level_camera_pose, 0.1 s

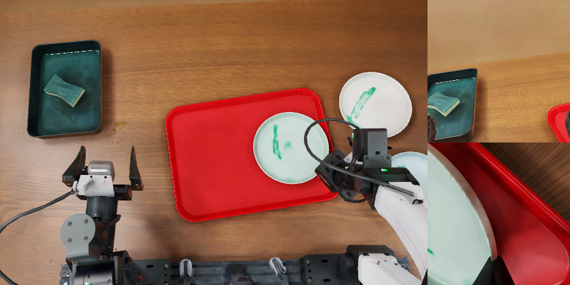R 251 848 186, -25 93 28, 67 38 -64, 2. L -221 703 195, -1 9 100, 100 9 0, 97. Camera 888, -1 95 30, 100 1 0
R563712297475593528567538436002 L445676299499509600600509500097

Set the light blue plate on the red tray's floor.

R561712297471592527567540437000 L445676299500509600600509500097
